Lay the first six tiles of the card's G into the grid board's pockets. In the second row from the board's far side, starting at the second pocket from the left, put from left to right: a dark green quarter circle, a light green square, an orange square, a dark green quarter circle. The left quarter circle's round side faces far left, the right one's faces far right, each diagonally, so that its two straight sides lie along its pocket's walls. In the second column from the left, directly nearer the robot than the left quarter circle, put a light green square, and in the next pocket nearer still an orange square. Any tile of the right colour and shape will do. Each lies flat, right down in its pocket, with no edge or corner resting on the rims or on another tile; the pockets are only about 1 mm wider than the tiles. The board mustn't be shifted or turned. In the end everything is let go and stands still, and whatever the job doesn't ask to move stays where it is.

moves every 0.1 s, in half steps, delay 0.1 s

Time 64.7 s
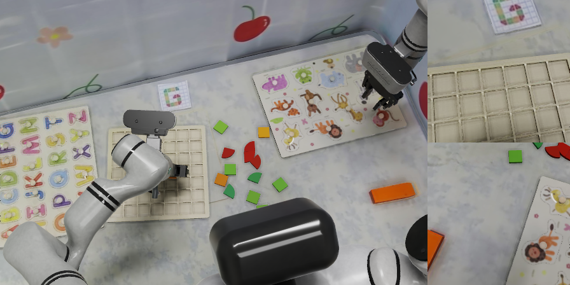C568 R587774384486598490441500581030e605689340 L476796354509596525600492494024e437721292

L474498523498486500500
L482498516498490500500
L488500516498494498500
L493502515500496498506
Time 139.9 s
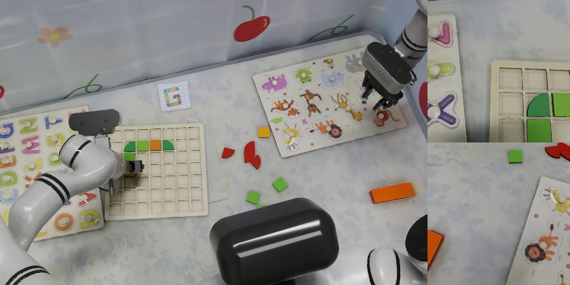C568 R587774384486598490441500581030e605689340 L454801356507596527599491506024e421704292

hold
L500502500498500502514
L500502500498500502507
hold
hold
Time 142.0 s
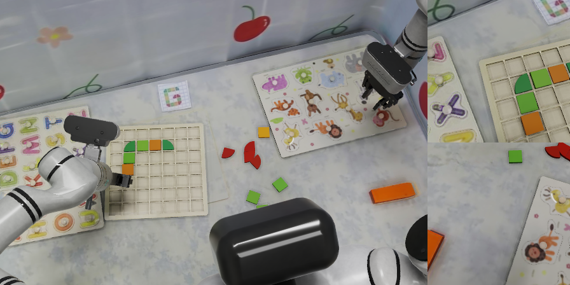C568 R587774384486598490441500581030e605689340 L450787347508595529598499478031e411694284

L494492492502506500500
L495496497
hold
hold
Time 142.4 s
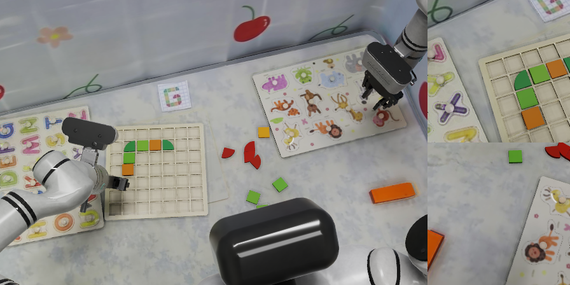C568 R587774384486598490441500581030e605689340 L449787345508595529597500475031e411693283

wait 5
L506508512498492502508
L510514521498486502508
L521524535496478501505
L522530540493474503500
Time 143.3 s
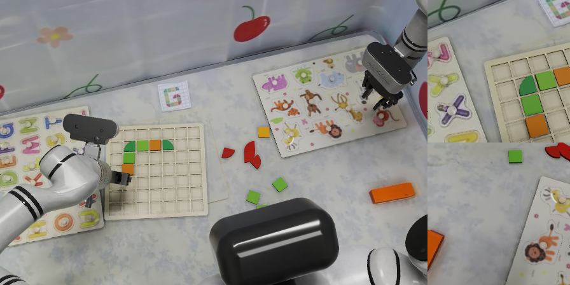C568 R587774384486598490441500581030e605689340 L449788349505596529599500484038e413694286

L523524532494482501500
L521524523496488499500
L512524519496486501500
L513522515496488501500
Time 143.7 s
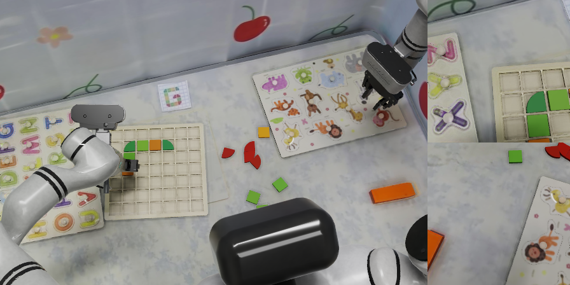C568 R587774384486598490441500581030e605689340 L452794355500597526600500499038e421699294

L511516513498492500500
L508514510498494500500
L506510508
L507510504
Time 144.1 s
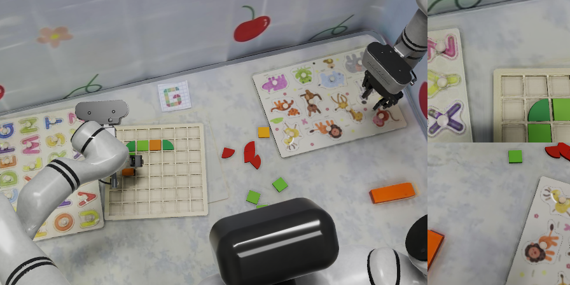C568 R587774384486598490441500581030e605689340 L453797358499597524600500504038e425701297

L506514501
L502516500
L502514500
L502508500
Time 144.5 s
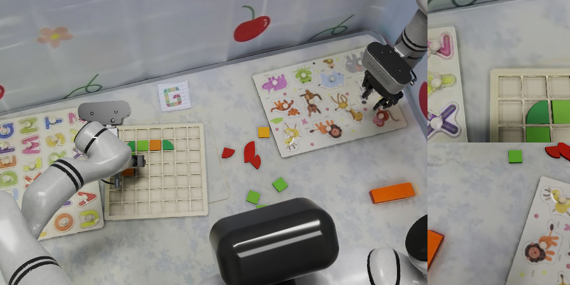C568 R587774384486598490441500581030e605689340 L454799358499597524600500504038e426703297

L502504500
hold
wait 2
L500504498
L500504498
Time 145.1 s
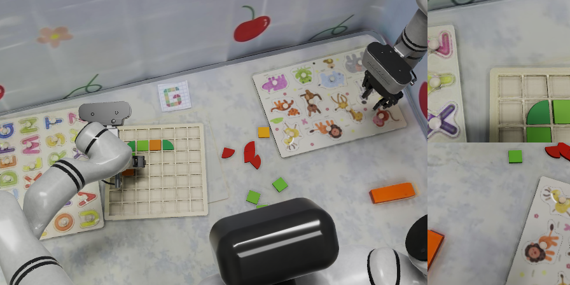C568 R587774384486598490441500581030e605689340 L454800358499597524600500504038e426703297

L500504498
L502504500
L500504500
L500504500
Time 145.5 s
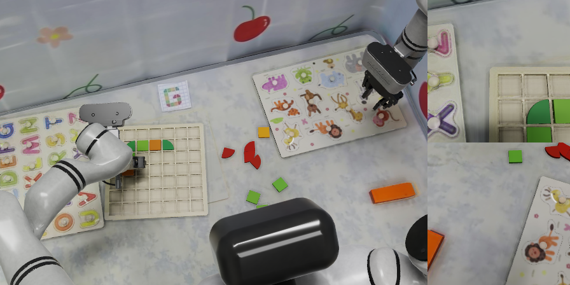C568 R587774384486598490441500581030e605689340 L454801358499597524600500504038e426704297

hold
hold
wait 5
L500502500500498502495
L500502500500498502495
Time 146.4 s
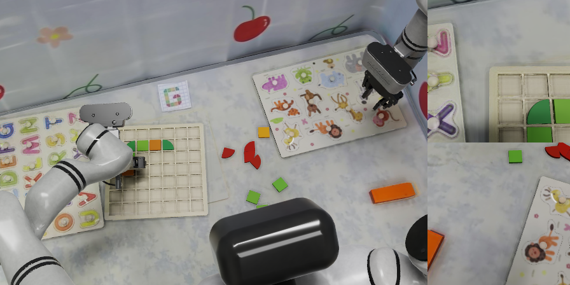C568 R587774384486598490441500581030e605689340 L454801358499597524600500505037e427704297

L502500500500500500493
L500498500500500500493
L500498500500500500493
L500498500500500500493
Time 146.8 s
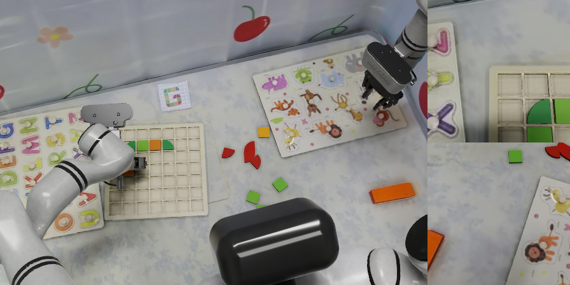C568 R587774384486598490441500581030e605689340 L454801358499597524600500505029e427704298

L500498500500500500493
L500498500500500500495
hold
hold
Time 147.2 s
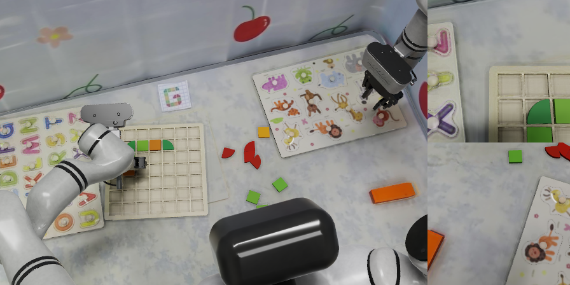C568 R587774384486598490441500581030e605689340 L454801358499597524600500504024e427704298

hold
L500500498500500500506
L501500496
hold
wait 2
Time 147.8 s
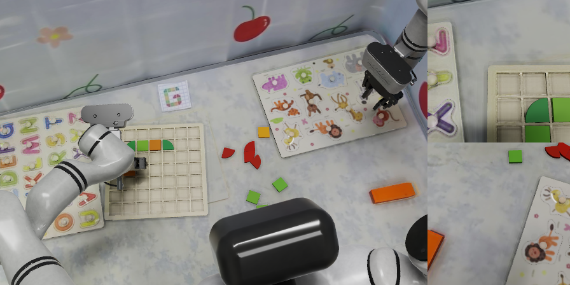C568 R587774384486598490441500581030e605689340 L454801358499597524600500504024e427704297

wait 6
L502500500500500500514
L502500500500500500506
hold
hold
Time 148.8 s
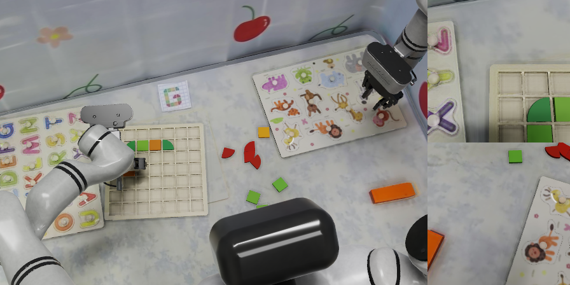C568 R587774384486598490441500581030e605689340 L454801358498597524600500505032e427704297

hold
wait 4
L500488500
L498476500
L492458490504512499500
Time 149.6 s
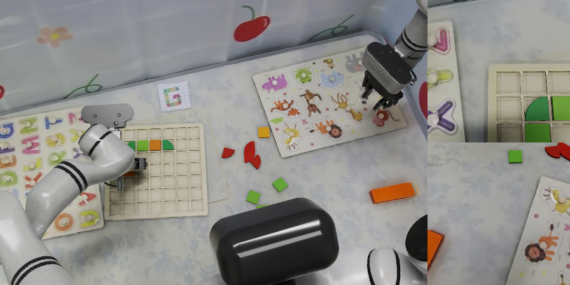C568 R587774384486598490441500581030e605689340 L455799357499597524600500504030e425702296

L487446477506524499500
L472450459506528499500
L466456449508530500500
L472474461504518499500
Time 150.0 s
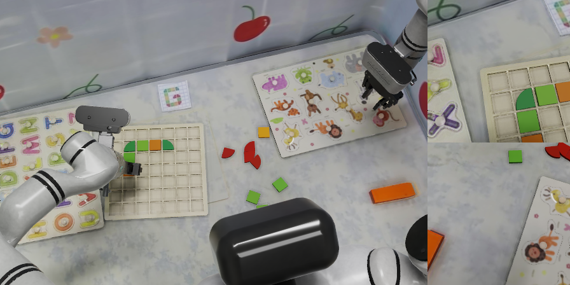C568 R587774384486598490441500581030e605689340 L453790352504596528599500486030e418697291

L482486480502508500500
L494490490502506498500
L494492488502506498500
L492492488502506498500
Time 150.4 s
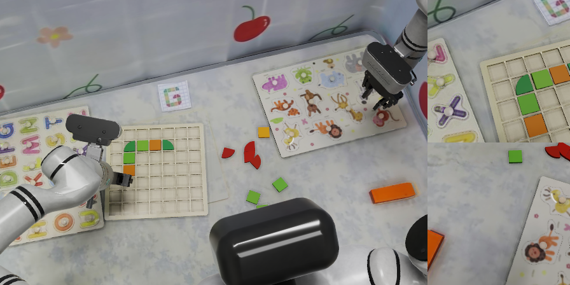C568 R587774384486598490441500581030e605689340 L450787347506595529598500478030e412694285

L494494490
L497496497
hold
hold
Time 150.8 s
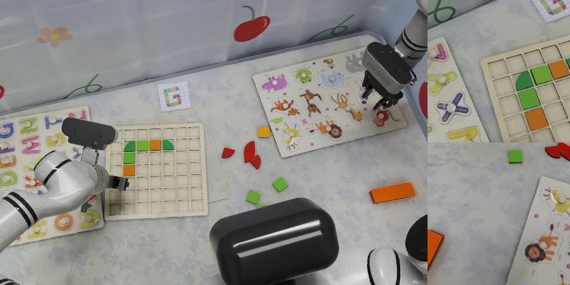C568 R587774384486598490441500581030e605689340 L449787345507595530597500476030e410693282

hold
hold
hold
hold
